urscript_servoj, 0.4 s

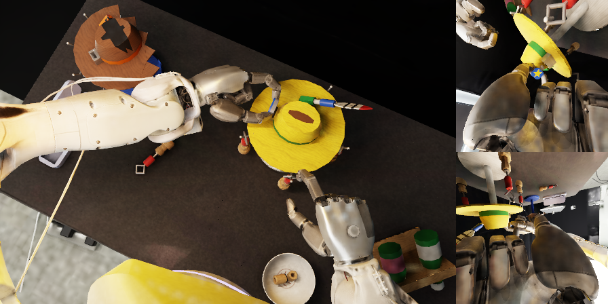R joints 75 -64 -15 122 -113 -30 -25, 386 -37 212, 30 67 -68, -88 -7 -47, 38, tips -45 -70 196, -43 -119 200, -22 -78 100, -2 -81 93, 16 -87 81. L joints 82 -51 -16 90 -49 -18 9, 515 78 206, 6 -88 -47, 99 10 -7, 28, tips -44 77 190, -42 118 196, -20 79 100, 0 81 94, 18 85 83. Camera 246 37 955, 20 10 -98, 45 -90 0
servoj([1.3006, -1.1099, -0.2642, 2.1370, -1.9771, -0.5248, -0.4290]) # right
rq_move(152) # right
set_thumb([-0.045, -0.070, 0.196]) # right
set_index([-0.043, -0.119, 0.200]) # right
set_middle([-0.022, -0.078, 0.100]) # right
set_ring([-0.002, -0.081, 0.093]) # right
set_little([0.016, -0.087, 0.081]) # right
servoj([1.4377, -0.8871, -0.2815, 1.5621, -0.8524, -0.3195, 0.1533]) # left
rq_move(183) # left
set_thumb([-0.044, 0.077, 0.190]) # left
set_index([-0.042, 0.118, 0.196]) # left
set_middle([-0.020, 0.079, 0.100]) # left
set_ring([0.000, 0.081, 0.094]) # left
set_little([0.018, 0.085, 0.083]) # left

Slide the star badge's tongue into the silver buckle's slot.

rq_move(154) # right
set_thumb([-0.046, -0.070, 0.197]) # right
set_index([-0.043, -0.120, 0.200]) # right
set_middle([-0.022, -0.078, 0.099]) # right
servoj([1.4146, -0.8714, -0.2869, 1.5348, -0.8554, -0.3326, 0.1748]) # left
rq_move(255) # left
